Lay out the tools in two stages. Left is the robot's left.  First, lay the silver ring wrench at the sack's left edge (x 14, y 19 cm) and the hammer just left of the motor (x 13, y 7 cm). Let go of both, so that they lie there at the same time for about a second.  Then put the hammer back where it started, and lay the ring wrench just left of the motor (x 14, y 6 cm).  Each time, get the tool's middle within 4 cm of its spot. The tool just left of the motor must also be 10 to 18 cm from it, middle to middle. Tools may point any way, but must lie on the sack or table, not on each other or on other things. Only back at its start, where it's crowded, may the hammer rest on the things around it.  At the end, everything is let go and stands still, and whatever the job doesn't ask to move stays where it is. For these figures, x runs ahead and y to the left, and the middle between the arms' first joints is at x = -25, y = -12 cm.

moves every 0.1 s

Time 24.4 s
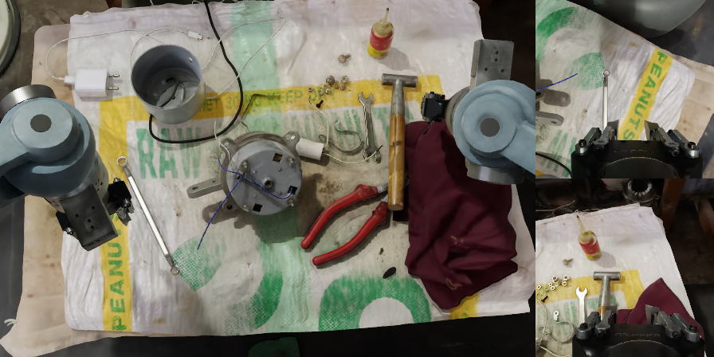C572 R564734356504589546600501490038e625644263 L444735310501600497412499453036e373635262

R500495499 L499497499
R500496500
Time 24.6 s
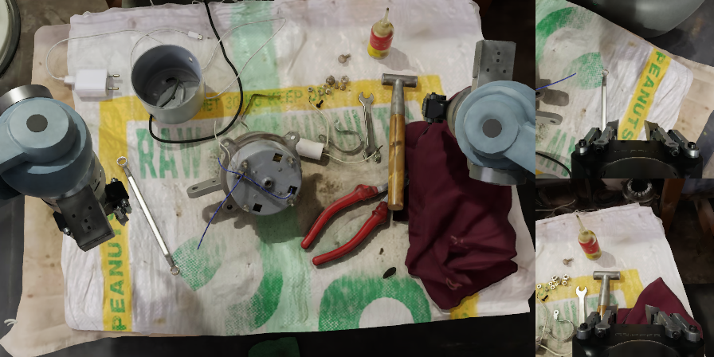C572 R564733356504589546600501490038e625644262 L444734309501600497412499453036e372635262

R499497501 L502499500
R499497501
R499497501
R499497501
R499497501
R499497501
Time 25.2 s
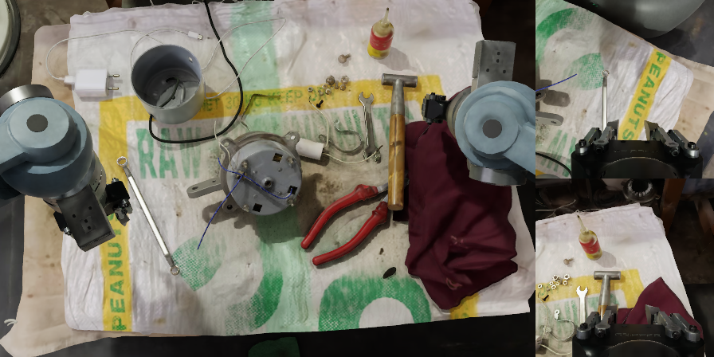C572 R563733356503589546600501490038e625643262 L444734309501600497412500453036e373635262

R500498502
hold
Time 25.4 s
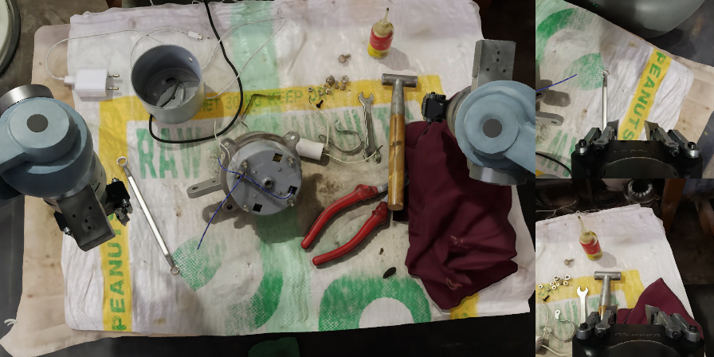C572 R563733356503589546600501491038e625643262 L444734309501600497412500453036e373635262

hold
hold
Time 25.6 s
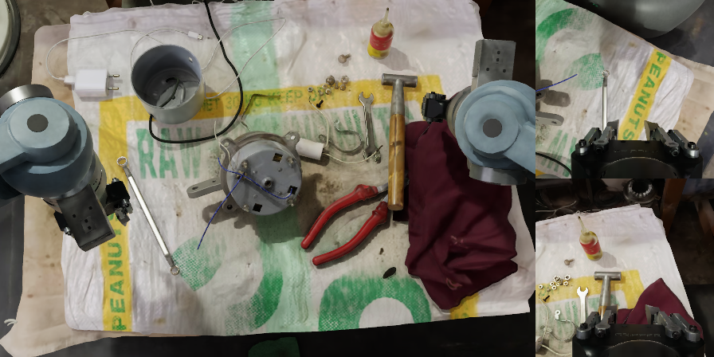C572 R563733356503589546600501491038e625643262 L444734309501600497412500453036e373635262

hold
hold
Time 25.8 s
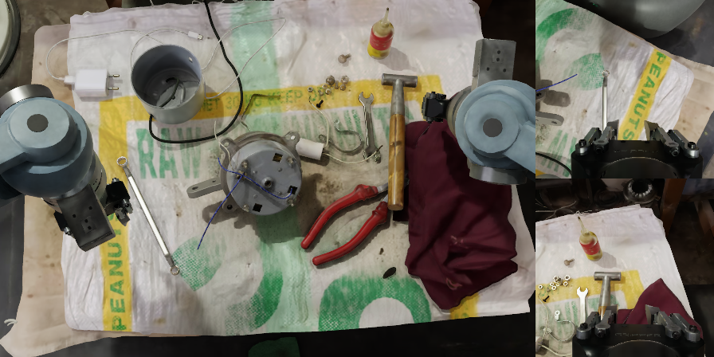C572 R563733356503589546600501491038e625643262 L444734309501600497412500453036e373635262

hold
hold
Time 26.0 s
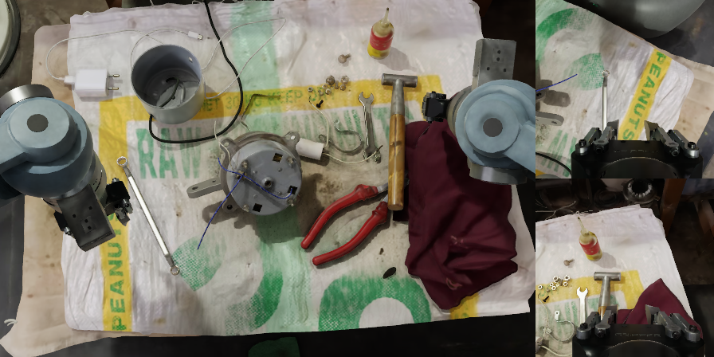C572 R564733356503589546600501491038e625643262 L444734309501600497412500453036e373635262

hold
hold
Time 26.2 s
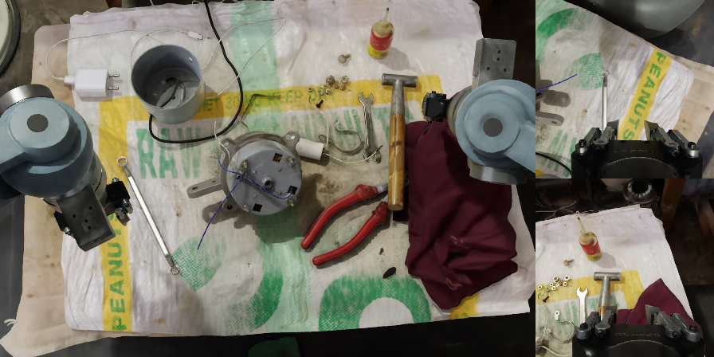C572 R564733356504589546600501491038e625643262 L444734309501600497412500453036e373635262

hold
hold
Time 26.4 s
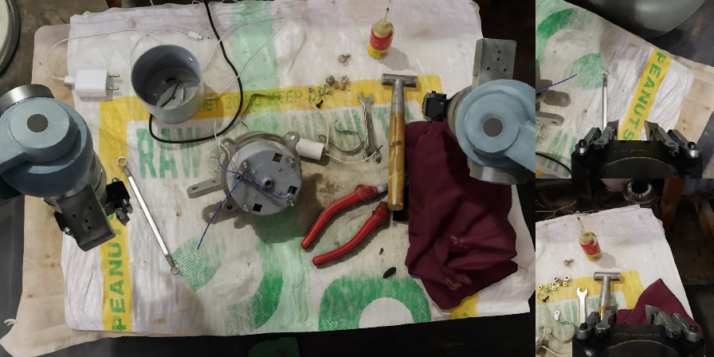C572 R564733356504589546600501491038e625643262 L444734309501600497412500453036e373635262

done
